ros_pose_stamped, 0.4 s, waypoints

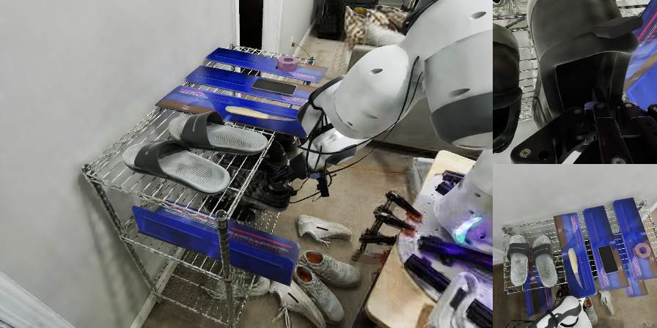R 510 117 -39, 61 43 -67, -35 90 27, 7. Camera 232 658 641, 40 -60 -69, -83 -55 0
pose: {position: {x: 0.5100, y: 0.1174, z: -0.0389}, orientation: {x: -0.117, y: 0.906, z: 0.193, w: 0.359}}
gripper: {position: 0.0072}

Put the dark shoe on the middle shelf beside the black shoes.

pose: {position: {x: 0.5185, y: 0.1167, z: -0.0587}, orientation: {x: -0.124, y: 0.911, z: 0.196, w: 0.341}}
gripper: {position: 0.0000}
